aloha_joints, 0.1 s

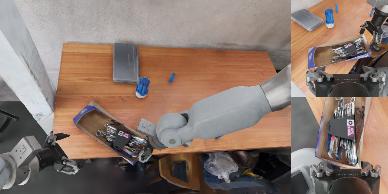R joints -150 -86 78 103 125 -32 27, 335 61 38, 7 15 -99, 90 -44 0, 88. L joints 150 -24 -92 -124 -44 27 40, 316 295 177, 38 -52 -77, -79 -61 2, 102. Camera 150 196 859, 45 -18 -87, -8 -98 16
[2.613, -0.423, -1.598, -2.171, -0.775, 0.468, 0.707, 1.00, -2.618, -1.503, 1.363, 1.794, 2.173, -0.555, 0.474, 0.86]

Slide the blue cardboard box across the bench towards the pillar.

[2.598, -0.254, -1.566, -2.089, -0.876, 0.481, 0.736, 1.00, -2.632, -1.543, 1.390, 1.765, 2.257, -0.542, 0.542, 0.84]
